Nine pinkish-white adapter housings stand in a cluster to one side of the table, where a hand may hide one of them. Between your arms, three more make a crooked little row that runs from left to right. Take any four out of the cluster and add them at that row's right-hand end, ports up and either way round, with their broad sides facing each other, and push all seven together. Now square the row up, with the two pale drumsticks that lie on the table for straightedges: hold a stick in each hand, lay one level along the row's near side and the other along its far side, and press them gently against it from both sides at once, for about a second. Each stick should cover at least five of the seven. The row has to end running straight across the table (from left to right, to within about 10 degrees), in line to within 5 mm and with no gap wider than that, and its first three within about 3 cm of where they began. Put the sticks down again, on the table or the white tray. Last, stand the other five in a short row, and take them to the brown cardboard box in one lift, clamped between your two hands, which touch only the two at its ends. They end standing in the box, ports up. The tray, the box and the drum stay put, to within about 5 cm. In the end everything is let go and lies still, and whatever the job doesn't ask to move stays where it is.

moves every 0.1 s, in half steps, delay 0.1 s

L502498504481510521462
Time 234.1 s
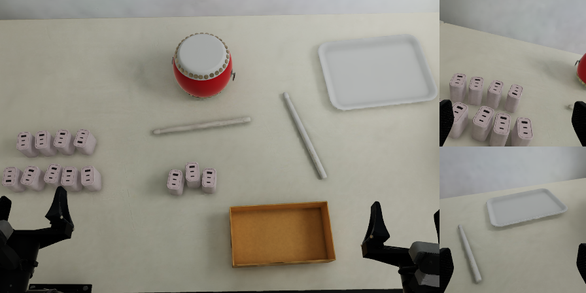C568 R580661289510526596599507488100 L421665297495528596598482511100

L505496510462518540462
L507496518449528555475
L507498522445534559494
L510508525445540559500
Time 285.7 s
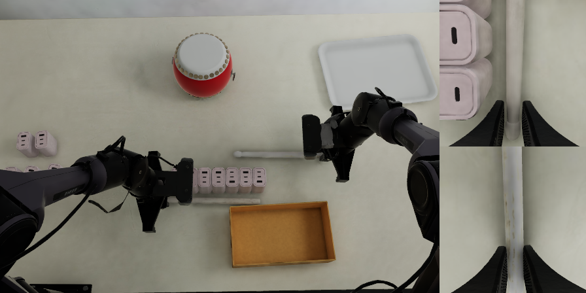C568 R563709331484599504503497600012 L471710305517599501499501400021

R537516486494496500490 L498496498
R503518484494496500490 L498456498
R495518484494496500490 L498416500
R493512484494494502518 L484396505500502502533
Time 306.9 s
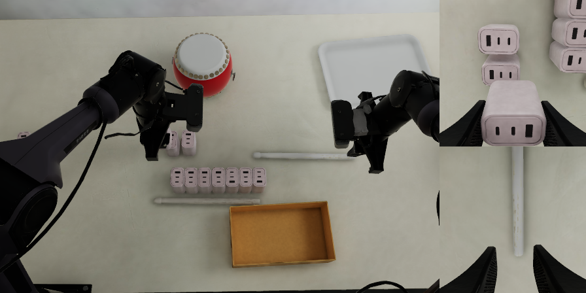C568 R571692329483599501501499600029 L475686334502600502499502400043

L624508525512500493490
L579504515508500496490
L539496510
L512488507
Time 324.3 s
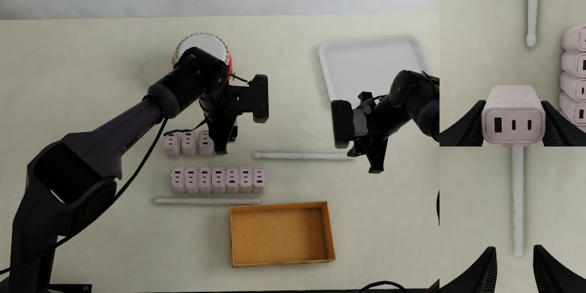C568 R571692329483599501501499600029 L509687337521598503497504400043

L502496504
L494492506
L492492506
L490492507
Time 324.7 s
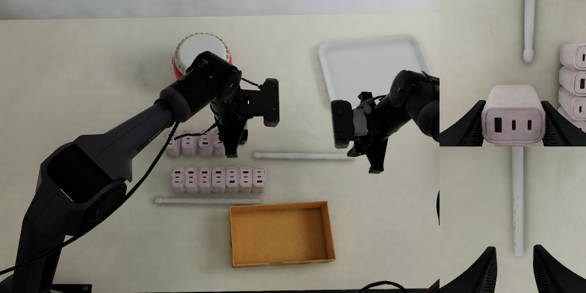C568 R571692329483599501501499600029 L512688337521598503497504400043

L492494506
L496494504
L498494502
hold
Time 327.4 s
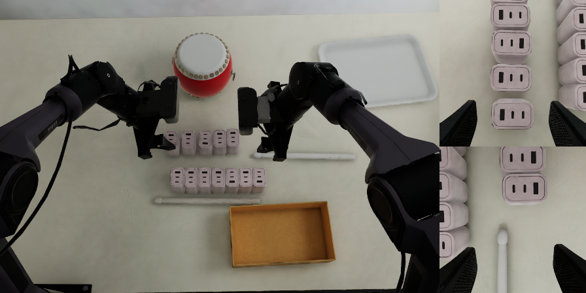C568 R521692336470595500499499600061 L474692337549587499499499400060

R461508510500504504500 L470510500504502492500
R485502511500504504500 L498502496
R493498512502504504500 L506502494
R495500510 L506504492
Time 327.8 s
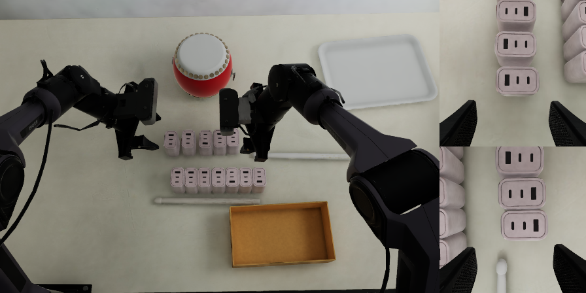C568 R515694336469595500499500600061 L467694338552585501499502400060

R495500510 L506504492
R495500510 L504502496
R496500508
R500500504
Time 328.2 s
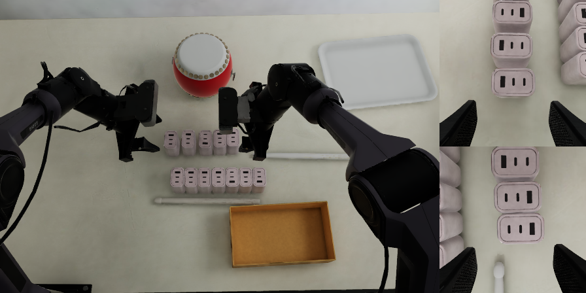C568 R514694337468595500500499600061 L468694337553585500499501400060

hold
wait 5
R494504502 L504504498
R486508507 L506506498
R478528507 L520528499
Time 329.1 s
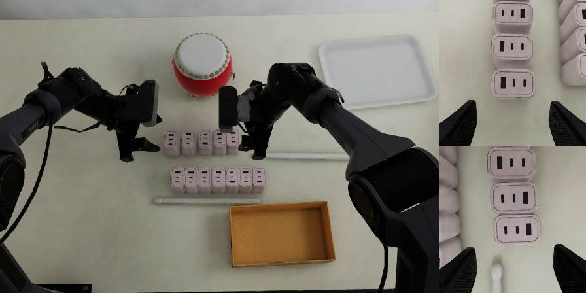C568 R514694338468595501500499600061 L468694337553585500499501400060

R472548504 L532548500
R474554502 L536558500
R472552498 L534562498
R480536497 L524546499
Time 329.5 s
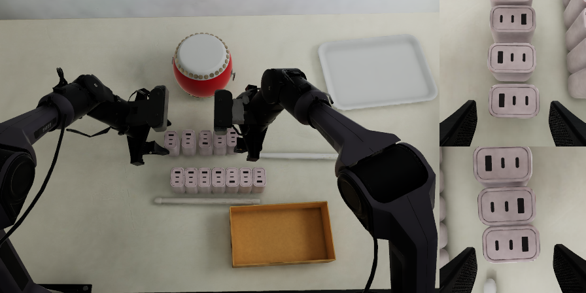C568 R511701339468595501502499600061 L473700337554584501498502400060

R484524497 L514532499
R490512497 L506520500
R494504494 L500512498
R494500494498498500471 L498508498496502500472
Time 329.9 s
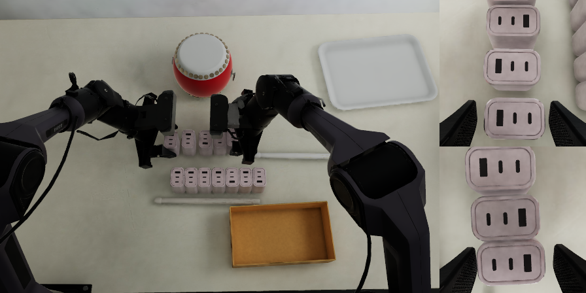C568 R509705339468595501502499600061 L476704337554584501499502400060

R494498494498498500471 L496506498496502500472
R496496494500498500484 L496506496496500500484
R496496494500498500490 L496506498496500500490
R496492494500492500490 L502502498496496500490
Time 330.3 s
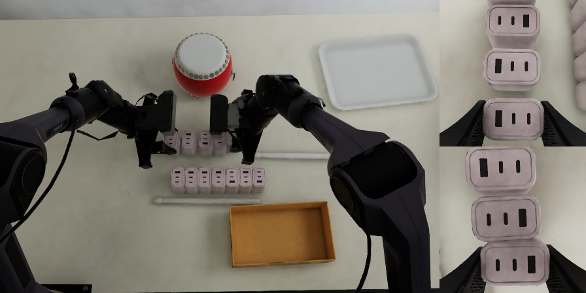C568 R509705339468595501502499600043 L476704337554584501499502400043

R496488494500486500490 L506498498496490500490
R494488494500488500490 L522498499496490500490
R492490496500490500490 L536498500498492500490
R479488491498494504490 L540492498498496496490
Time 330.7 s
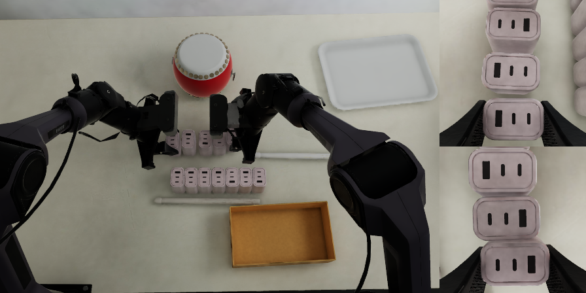C568 R509704339467595501499498600043 L477704337553585502501501400043

R467486488498496508490 L538488496496498494490
R453482485499496510490 L536482496495500490490
R443478483499496514490 L540478494493500488490
R445480483499496512490 L538480494495500488490
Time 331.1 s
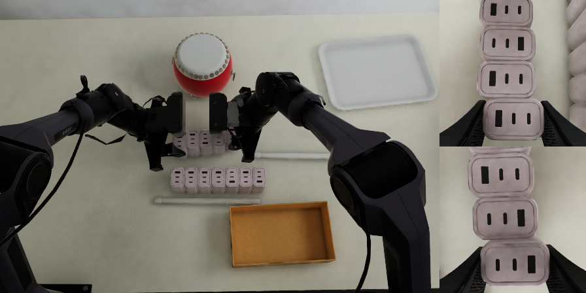C568 R509704340466594501499498600043 L481703336554584501502500400043

R447480483499496512490 L538480494495500490490
R447480481499496512490 L536480494495502490490
R447480481499494512490 L536482494495502490490
R447480481499494510490 L536482494495502490490
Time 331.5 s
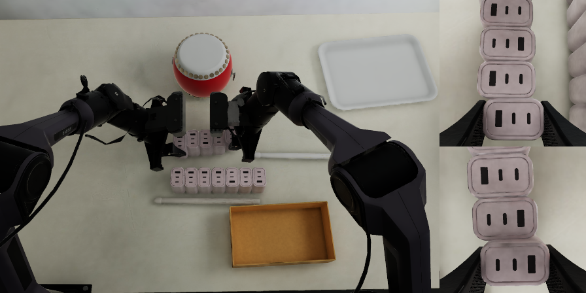C568 R509704340466594501500499600043 L481703336554584501503500400043

R447480479499494510490 L536482494495502490490
R447480479499496510490 L536482494495502490490
R447480481501496510490 L536482494495502490490
R445458479501494512490 L536462496497502490490
R443436479501494512490 L536442498497502490490
R443414477501494512490 L536420498497500490490
R443398477501494514490 L538404496499502488490
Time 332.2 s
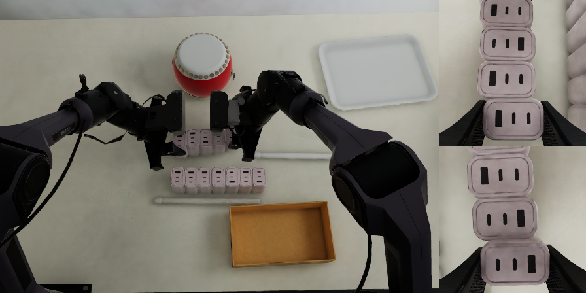C568 R509701340465594501500499600043 L481701336554584502503500400043

R450396467501494512490 L545402485499502488490
R457400456501492512490 L551404475499502490490
R470408440499494512490 L562412460499500490490
R482416427499494510490 L569418448499500490490
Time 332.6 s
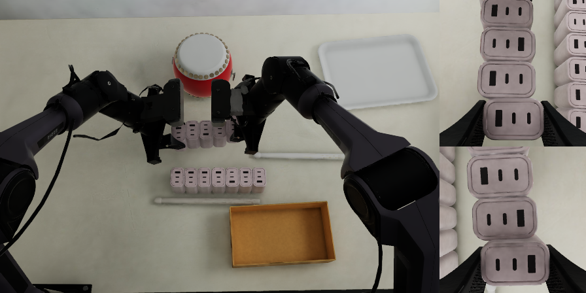C568 R510690339465594502500498600043 L482689335555584503504500400043

R497438410497494510490 L578440433500500492490
R504458400496494508490 L582458421498500492490
R512476395496494508490 L587474415498498492490
R516484399499494510490 L586482421502496492490
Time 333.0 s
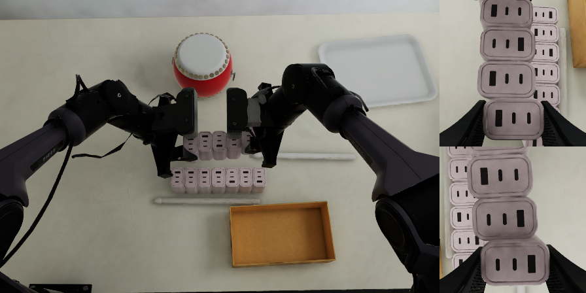C568 R518682327466594500500500600043 L490682323555583501503499400043

R518488403501496510490 L586484425504494492490
R521488407503496510490 L584484429506492492490
R523488407503496510490 L584482431506490492490
R525488408501496510490 L584480433506490492490
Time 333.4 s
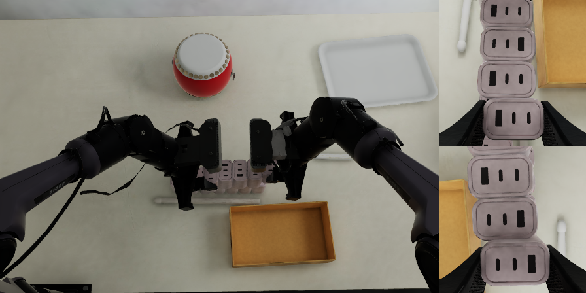C568 R528683312467594499500501600043 L500683309555584500502499400043

R527488408501496510490 L586478435505490490490
R529488408501496510490 L587478439507490488490
R527488412501496510490 L585476445509490487490
R523490417499496510490 L583474449509490485490
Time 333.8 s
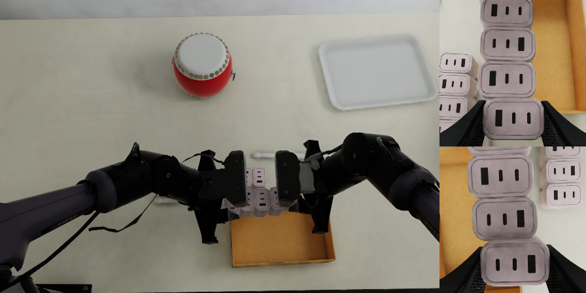C568 R538684298467594500500500600043 L510683295554584501502499400043

R514490429499496510490 L576474461509490485490
R508492437499496510490 L568474472509490485490
R495490456497496510490 L556474493509490485490
R484490473497498510490 L545474509509492485490
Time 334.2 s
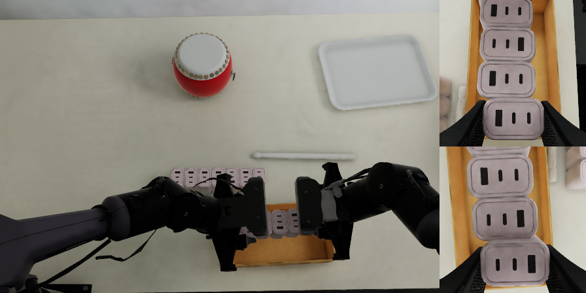C568 R544684289466594501499499600043 L517684285555584502503500400043

R477488483495498510490 L537474522509492485490
R475488485495498510490 L535474524509492485490
R475488485495498510490 L535474524509492485490
R475488485495498510490 L535474524509492485490
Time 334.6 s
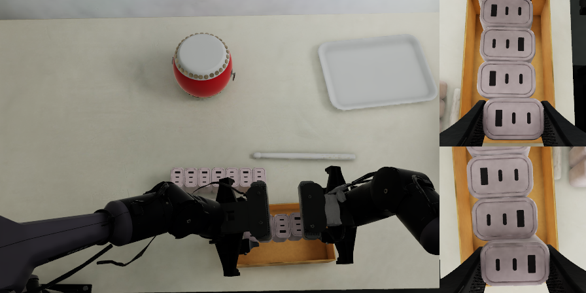C568 R545684288466594501499498600043 L517684284555584502504500400043

R475488483495498510490 L535474524509494485490
R475490483494498508490 L535474524507494486490
R479514481494498508490 L535498522509494487490
R483536481492498506490 L535522522507492490490
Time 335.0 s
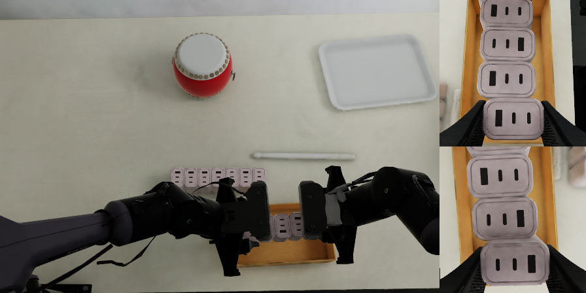C568 R545684288466594501499498600043 L517684284555584502504500400043

R483554481492498506490 L533540522508492492490
R483560483492498506490 L529546524508494492490
R483554483492496506490 L527542522508494492490
R481548483492496506490 L525538523508496494490
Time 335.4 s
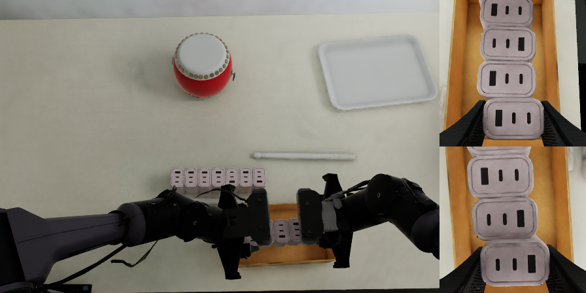C568 R546693287466594500499499600043 L518693283554584501504499400043

R481538485494496506490 L523528521508496494490
R481532483494496506490 L523522519506496494490
R481524483492496506490 L523516517504496494490
R481522481492496506490 L523512515504498494490
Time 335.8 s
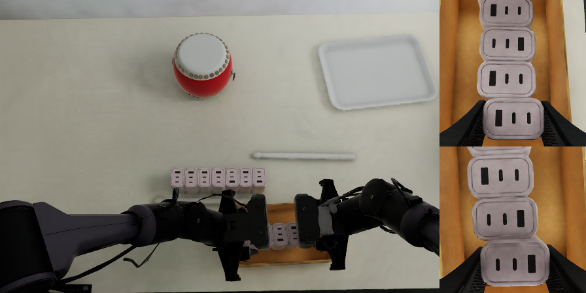C568 R546700287466594500498500600043 L518700283554584501503499400043

R479516481492496506490 L523506513504498494490
R479512481492496506490 L523502513502498494490
R487508485494496502490 L517498513502498496490
R493506490498496500490 L511498513504498498490
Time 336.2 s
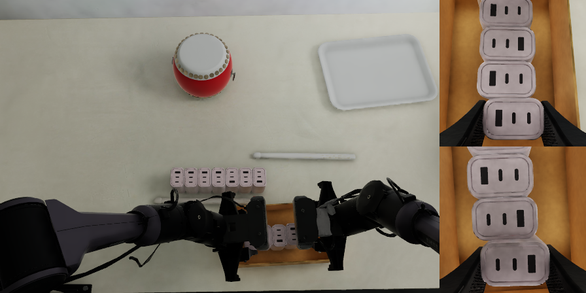C568 R546703287466594500498499600043 L518703283555584501503499400043

R498506492498496498490 L507502514502498500490
R502508496500496496490 L505506514
R502508494 L503506512
R504506492 L503506512
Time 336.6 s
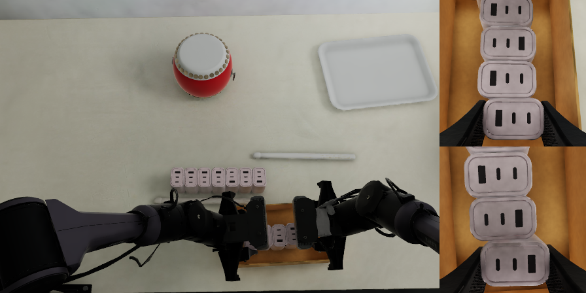C568 R546703287467594501498498600043 L518703283555584501503499400043

R501504490498494498517 L501504512502498502517
R501502488496494500517 L501504510502498502517
R501498488496496500512 L500500508500498502512
R499494488496494498500 L502494508
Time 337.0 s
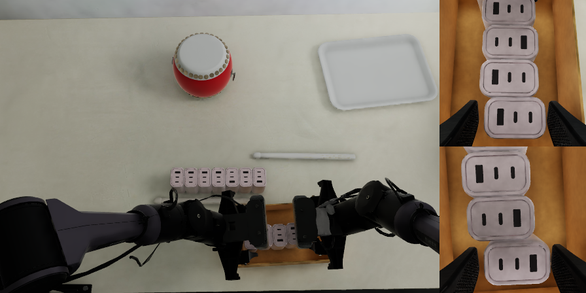C568 R546703288467595502498497600059 L518703283555584502504500400058

R499466488496494500500 L502460508
R499436488496494500500 L504426508
R501418490496496500500 L498402508502498500500
R507414490 L488400505500498504500
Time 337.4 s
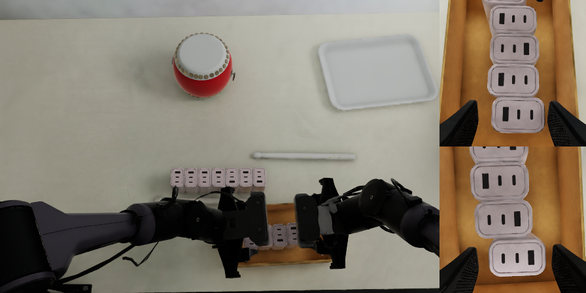C568 R546698288467594502497497600059 L518696284554584503504501400058

R528422492496508492500 L450416509499492516500
R546432495495516488500 L421428513498488526500
R570444502495526482500 L393438520496484534500
R584452505495532480500 L381444525496482538500
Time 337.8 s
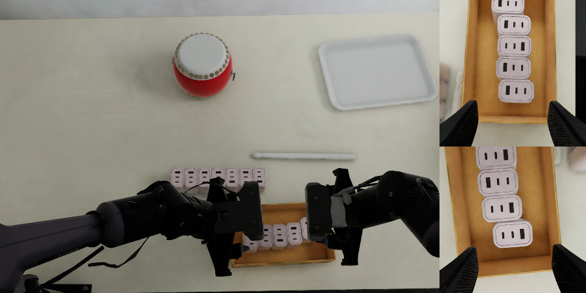C568 R550685288469595503504498600059 L510683284548588503507500400058

R593454507495534478500 L417462521498486526500
R595454506493536478500 L457480515501492514500
R564468500493524484500 L487492511502496506500
R536482494495510490500 L497494510
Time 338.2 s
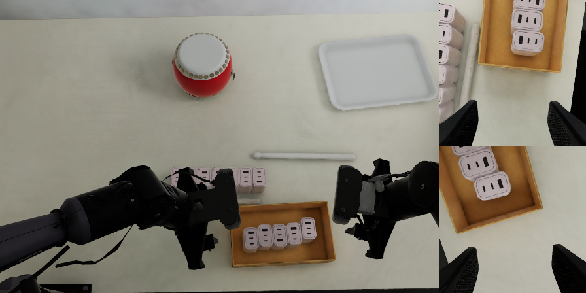C568 R564678291480598507524498597059 L498677286535593504513499401058

R514494493498502494500 L499494510
R508496494 L498494508
R506496494 L500494508
R504496494 L500496506
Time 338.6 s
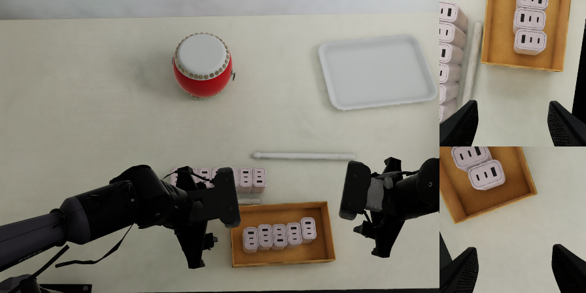C568 R566677291482598507528498596059 L497677287534594505514500401058

R504498496
hold
hold
hold
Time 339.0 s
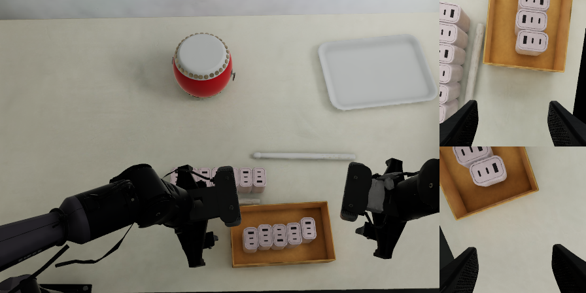C568 R567677290483598506527499596059 L498676287534594506514501401058

hold
hold
hold
hold
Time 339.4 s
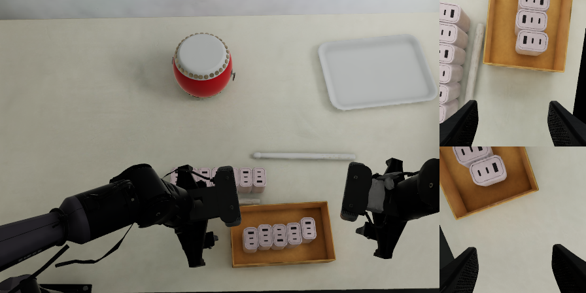C568 R567677290484598506527499596059 L498676287534594506514501401058

hold
hold
hold
hold
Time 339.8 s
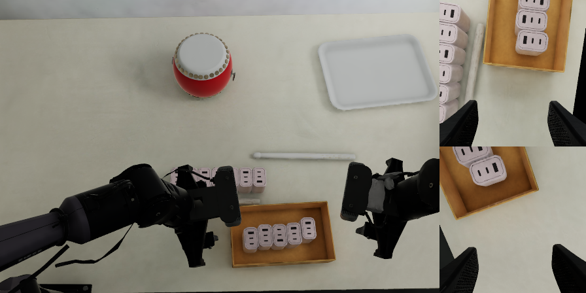C568 R567677290484598506527499596059 L498676287534594506514501401058

hold
hold
hold
hold
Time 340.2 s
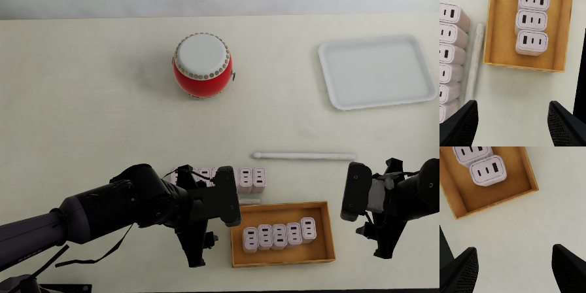C568 R567677290484598506527499596059 L498676287534594506514501401058

done
